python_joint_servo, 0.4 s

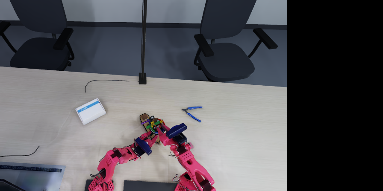R joints -32 -39 45 20 -89, 222 -64 153, 77 46 -44, -50 86 1, 18. L joints 47 27 37 -66 90, 228 -43 98, 70 -72 3, -71 -70 -4, 10. Camera -105 24 878, 57 0 -82, 4 -100 3
right.servo_j([-0.554, -0.682, 0.791, 0.345, -1.557])
right.gripper.move(0.018)
left.servo_j([0.819, 0.477, 0.644, -1.152, 1.564])
left.gripper.move(0.010)

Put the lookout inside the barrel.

right.servo_j([-0.545, -0.681, 0.791, 0.345, -1.556])
right.gripper.move(0.000)
left.servo_j([0.820, 0.476, 0.646, -1.152, 1.564])
left.gripper.move(0.000)
